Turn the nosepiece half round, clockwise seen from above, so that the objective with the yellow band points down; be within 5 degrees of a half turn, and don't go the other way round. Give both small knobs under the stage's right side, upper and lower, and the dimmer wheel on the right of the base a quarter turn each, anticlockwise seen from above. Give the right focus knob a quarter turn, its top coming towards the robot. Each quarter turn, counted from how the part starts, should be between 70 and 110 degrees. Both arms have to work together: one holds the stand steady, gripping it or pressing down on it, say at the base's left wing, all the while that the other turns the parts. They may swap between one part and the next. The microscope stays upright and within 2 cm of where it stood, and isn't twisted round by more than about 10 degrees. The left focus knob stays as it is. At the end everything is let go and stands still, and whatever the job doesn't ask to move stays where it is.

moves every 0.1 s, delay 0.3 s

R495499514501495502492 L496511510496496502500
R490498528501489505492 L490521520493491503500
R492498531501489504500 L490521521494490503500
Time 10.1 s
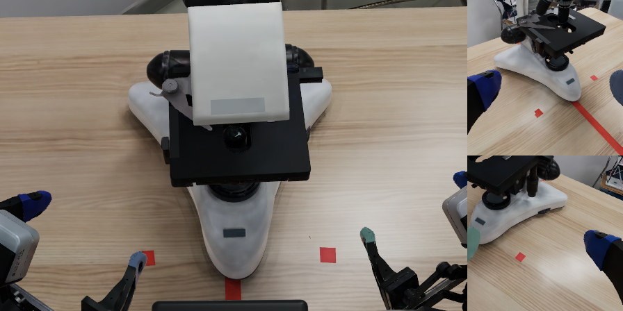C558 R538654333455537582585488552100e568620239 L468648324556521580582497443100e435619232

R493499531501489503492 L491522521493490503500
R490499533500487504492e519504547 L490524523492489503500
R493498532501489504500e519499545 L490521522493490502500
R493499531501489503492 L491521521493490502500
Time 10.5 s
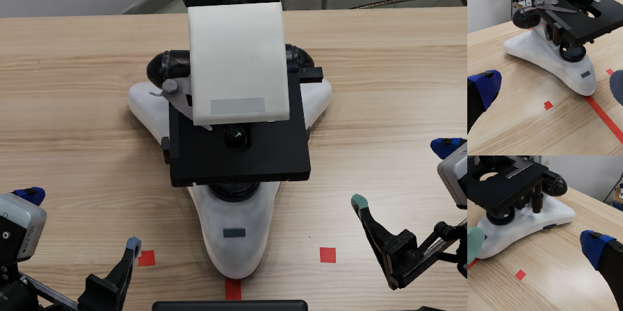C558 R534653343443532576578492562091e571624249 L465656330547531583588496452100e436623235

R491500532500488504492 L490524523492489503500
R493497532501490504500 L491522521493490502500
R493498532501490504492e507487550 L491522522493490503500
R491499533500488504493e512470561 L490525523492490504500
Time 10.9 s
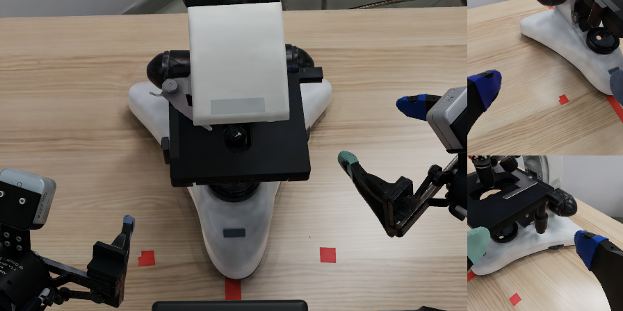C558 R530652353431528567569496573081e575626265 L461664337535541584593495463100e439629241

R496502531500490501500 L492522521493491503500
R491501529500494498500 L491521520493491503500
R483500526499497497500 L491523521493490503500
R474496524 L492523522493490503500
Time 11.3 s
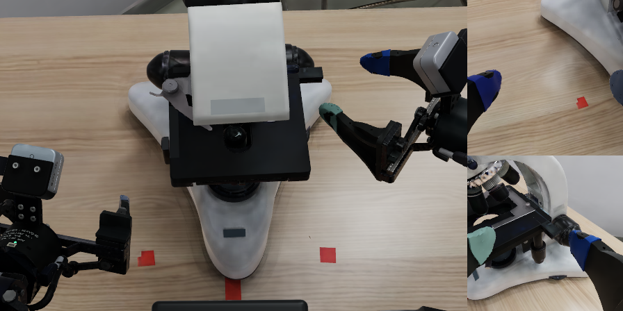C558 R524650365418519555556500583071e576623285 L457673345522552582597496477100e442636250

R486498514 L500519526495493502500
R498500505 L507514531497496501500
R505503501e504491505 L510511530
R504502501e505489506 L506507517
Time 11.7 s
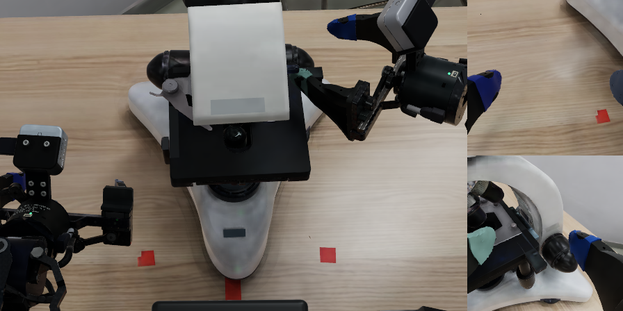C558 R515649376415518550551500586071e570618300 L452683354508562578600499491100e447640262

R505502501500499497500 L505505513
R505501501 L506504516
R503499502 L508503517
R502499501 L506502514
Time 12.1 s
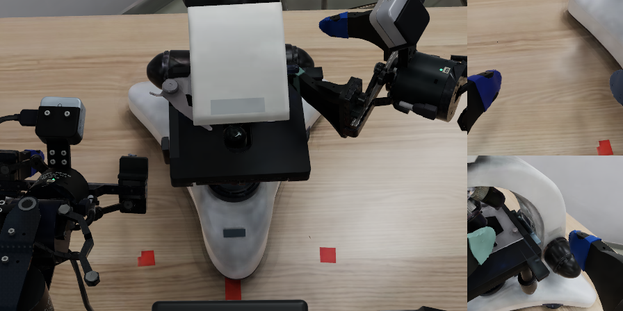C558 R515649376415519549550501587071e570616302 L455687364506564576600499493100e450641272

R502499501 L505503510
L505502509
L505501508
L504501508
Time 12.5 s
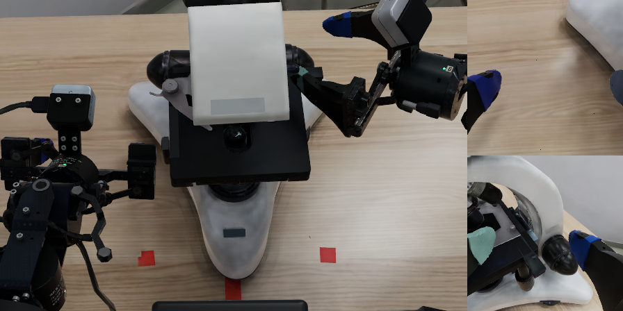C558 R515649376415520549550500587071e570616302 L456689369506564576600499494100e452640278

L504501508
Re502495502 L504501508
Re502495502 L504501505e497498506
L503500502e496499503
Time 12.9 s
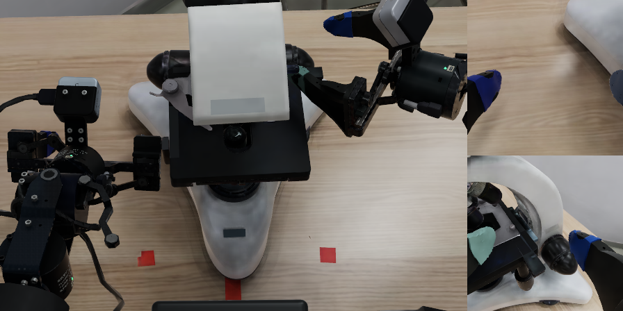C558 R516649376415520549550500587071e570615302 L458690372506564576600499494100e453640281

hold
L498500501
hold
hold
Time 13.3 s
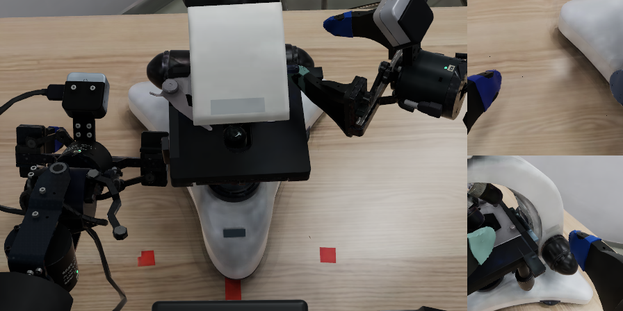C558 R515649376415519548549500587071e571615303 L460690373506564576600498493100e452639283

hold
hold
hold
hold
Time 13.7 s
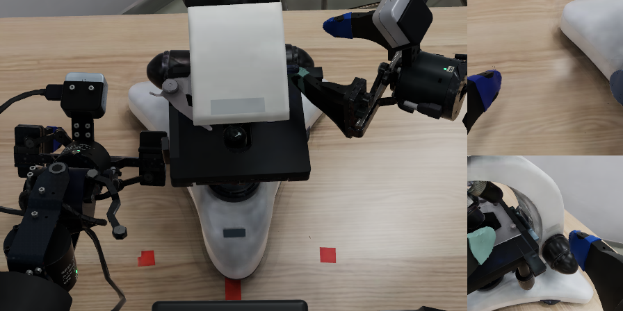C558 R515649376415520548549500587071e571615303 L459690374506564576600499494100e452639283

hold
L505499502
L509501503
L512502504
L511504503
L508504503
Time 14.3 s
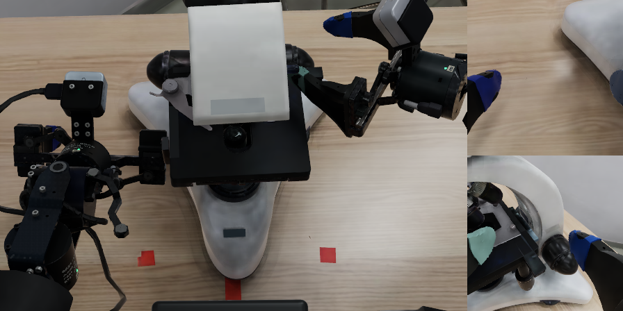C558 R515649376415520548549500587071e571614303 L459690374505564577600499494100e452639284

L507504502
L507505501
L508505500
L506505500
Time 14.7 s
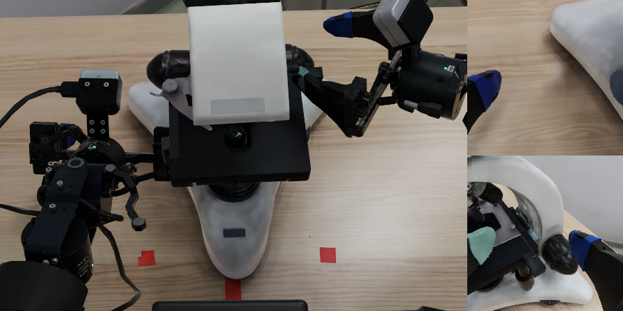C558 R515649376415520548549500587071e571614303 L463691375505564577600498494100e455639286

L503504500e497498504
L501504500e496498504
L500506499
L500507497
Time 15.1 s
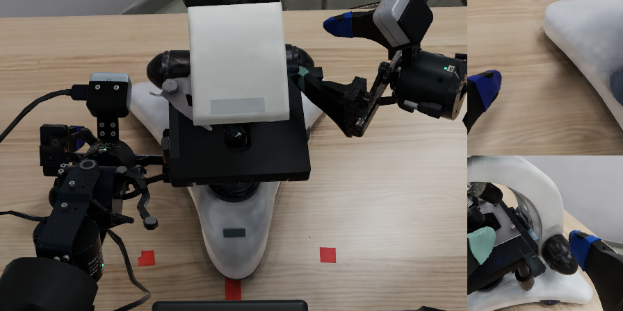C558 R515649376415520548549500587071e571614303 L465693376505563577600498495100e456638287

L500507496
L500508496
L500508496
L500508495497500501500
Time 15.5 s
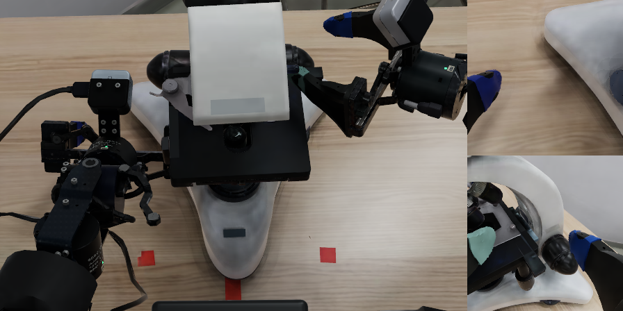C558 R515649376415520548549500587071e571614303 L465693378505562578600499495100e456638289

L501509494497500500500
L502509494497500500500
L502510493496500500500
L503511493496501500500
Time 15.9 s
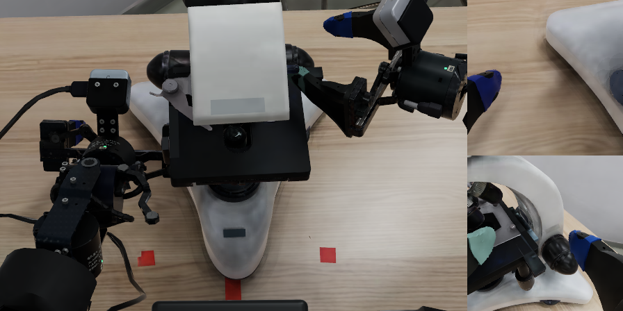C558 R515649376415520548549500587071e571614303 L465693378505561579600499495100e456638289

L503511493496501500500
L503511492496500500500
L503511491496501500500
L503511491496501500500
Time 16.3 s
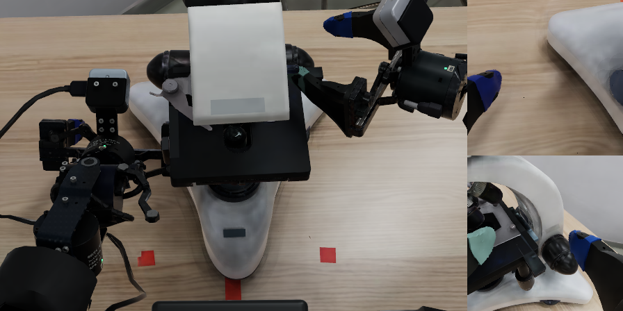C558 R515649376415520548549500587071e571614303 L464693379504561579600499495100e456637290

L503512491496501500500
L503512491496501500500
L503513491495501500500
L503513491495501500500
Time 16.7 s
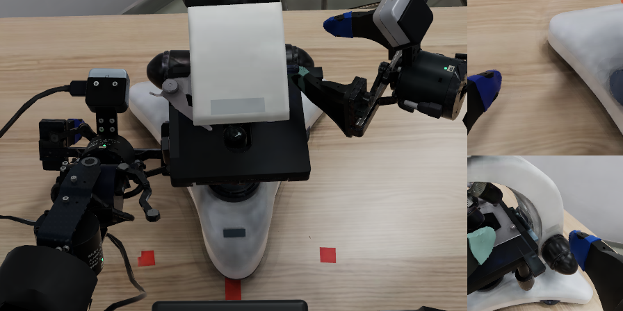C558 R515649376415520548549500587071e571614303 L464693379504560580600499496100e456637290

L504513490495501500500
L504514489495501500500
L504514489495501500500
L504514489494501500500
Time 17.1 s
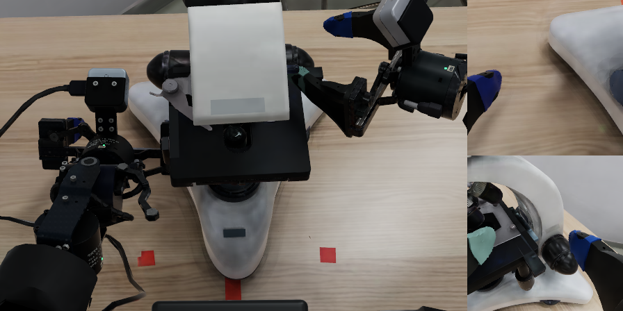C558 R515649376415520548549500587071e571614303 L464693379504560580600499496100e456637290

L504514489494501500500
L504514489494501500500
L504514489494501500500
L504514489494501500500
